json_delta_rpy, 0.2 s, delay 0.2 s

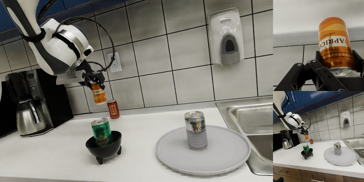R 643 184 202, 61 -4 -79, 7 100 0, 58. Camera -40 -265 293, 92 35 -17, 32 -93 -19

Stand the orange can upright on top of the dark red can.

{"arm": {"position": {"x": 24.9, "y": 2.3, "z": 2.1}, "rotation": {"roll": -0.1, "pitch": 0.3, "yaw": 1.8}, "grip": 0.20}}
